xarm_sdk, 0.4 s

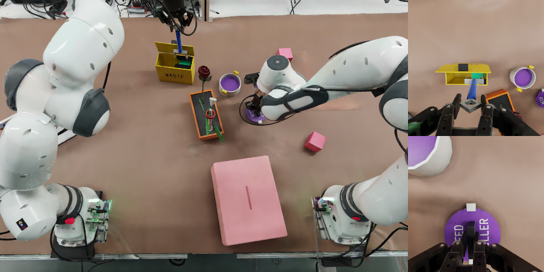R 412 -224 36, 0 0 -100, 24 -97 0, 12. L 613 119 325, 1 1 -100, -15 -99 -1, 35. Camera -77 22 1045, 34 0 -94, -1 -100 0
right.set_servo_cartesian([411.7, -224.2, 36.0, 179.9, -0.1, 13.8])
right.set_gripper_position(123)
left.set_servo_cartesian([612.5, 119.0, 324.9, -179.4, -0.5, -8.7])
left.set_gripper_position(352)

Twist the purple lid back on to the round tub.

right.set_servo_cartesian([430.6, -199.0, 103.3, 179.9, 0.2, 14.0])
right.set_gripper_position(0)
left.set_servo_cartesian([571.1, 186.8, 350.3, -181.1, 2.1, -4.8])
left.set_gripper_position(0)
